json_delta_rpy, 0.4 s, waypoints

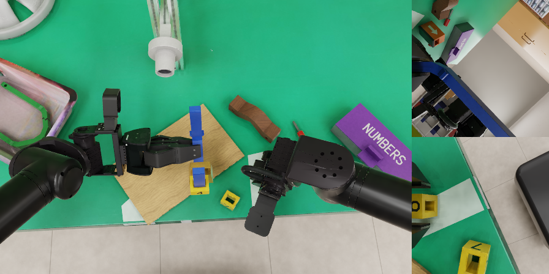R 427 -150 25, 9 -4 -100, 41 91 0, 46. L 467 16 160, 1 -100 0, -71 -1 70, 12. Camera 207 4 978, 33 -1 -94, -4 -100 0

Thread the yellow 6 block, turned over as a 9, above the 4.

{"right": {"position": {"x": 0.2, "y": 0.0, "z": -0.5}, "rotation": {"roll": 0.1, "pitch": 0.1, "yaw": 0.1}, "grip": 0.15}, "left": {"position": {"x": 0.0, "y": 0.1, "z": -0.1}, "rotation": {"roll": 0.0, "pitch": -0.1, "yaw": 0.0}, "grip": 0.00}}
